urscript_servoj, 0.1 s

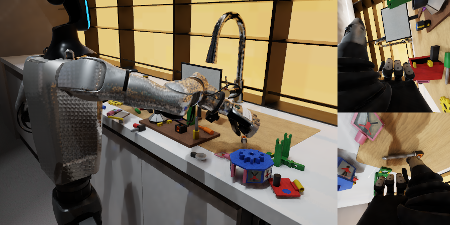R joints -66 -39 55 28 34 75 -21, 431 -226 45, 39 18 -90, -54 84 -6, 24, tips -5 -76 141, -4 -115 143, 3 -82 91, 19 -84 92, 32 -91 85. L joints 9 43 2 -16 -26 -11 12, 322 199 155, 56 -79 25, 79 60 14, 82, tips -13 51 139, -15 155 138, 6 89 85, 19 95 84, 32 100 78. Camera -221 -670 378, 60 73 -33, 77 -64 0
servoj([-1.1507, -0.6722, 0.9520, 0.4890, 0.5871, 1.3076, -0.3621]) # right
rq_move(180) # right
set_thumb([-0.005, -0.076, 0.141]) # right
set_index([-0.004, -0.115, 0.143]) # right
set_middle([0.003, -0.082, 0.091]) # right
set_ring([0.019, -0.084, 0.092]) # right
set_little([0.032, -0.091, 0.085]) # right
servoj([0.1655, 0.7535, 0.0327, -0.2763, -0.4558, -0.1835, 0.2181]) # left
rq_move(0) # left
set_thumb([-0.013, 0.051, 0.139]) # left
set_index([-0.015, 0.155, 0.138]) # left
set_middle([0.006, 0.089, 0.085]) # left
set_ring([0.019, 0.095, 0.084]) # left
set_little([0.032, 0.100, 0.078]) # left

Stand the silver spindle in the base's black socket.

servoj([-1.1236, -0.6771, 0.9845, 0.5175, 0.5685, 1.2250, -0.3387]) # right
rq_move(185) # right
